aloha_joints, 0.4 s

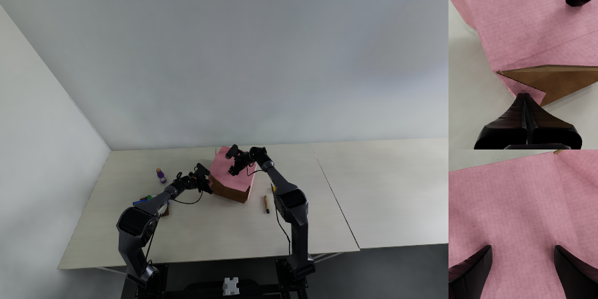R joints 19 123 -106 24 56 -49, 482 -80 157, 28 40 -87, 83 -56 0, 69. L joints -26 106 -66 -37 21 50, 408 67 122, 44 -44 -78, -70 -71 0, 0. Camera -76 10 987, 64 -4 -77, -4 -100 2
[-0.450, 1.852, -1.148, -0.641, 0.361, 0.879, 0.00, 0.339, 2.145, -1.843, 0.415, 0.969, -0.859, 0.69]

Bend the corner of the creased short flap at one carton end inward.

[-0.484, 1.890, -1.182, -0.621, 0.349, 0.842, 0.00, 0.337, 2.176, -1.815, 0.407, 0.990, -0.860, 0.70]
